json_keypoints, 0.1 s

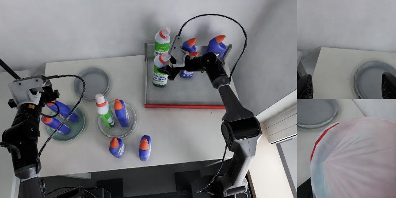R 485 -85 213, 34 71 -62, 91 -42 1, 47. L 355 353 346, 87 14 -47, 16 -99 0, 65. Camera 18 12 974, 39 -3 -92, -8 -100 0
{"right": {"points": [444.3, -170.5, 286.5, 454.6, -71.0, 212.3, 515.0, -99.3, 212.7]}, "left": {"points": [249.9, 335.7, 401.8, 361.4, 310.6, 345.9, 347.8, 394.5, 345.6]}}

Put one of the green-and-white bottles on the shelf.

{"right": {"points": [446.8, -170.9, 272.1, 464.4, -75.1, 197.7, 509.8, -96.6, 197.7]}, "left": {"points": [250.0, 335.8, 401.7, 361.7, 309.9, 345.7, 347.8, 395.3, 345.4]}}
